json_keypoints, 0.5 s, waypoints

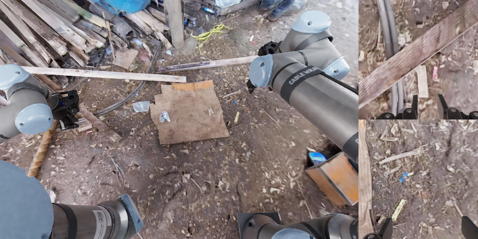R 550 -350 154, 0 0 -100, 11 -99 0, 88. L 444 448 85, 0 0 -100, -96 -29 0, 28. Camera 148 7 748, 42 -1 -91, -2 -100 0
{"right": {"points": [550.6, -350.1, 273.5, 544.7, -296.4, 153.6, 556.3, -403.4, 153.4]}, "left": {"points": [444.2, 448.2, 205.3, 420.9, 441.2, 85.4, 467.1, 455.3, 85.3]}}

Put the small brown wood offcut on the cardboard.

{"right": {"points": [550.9, -350.1, 273.5, 545.0, -296.5, 153.6, 556.5, -403.3, 153.4]}, "left": {"points": [455.3, 459.8, 139.1, 423.7, 450.5, 21.4, 467.2, 467.7, 17.7]}}
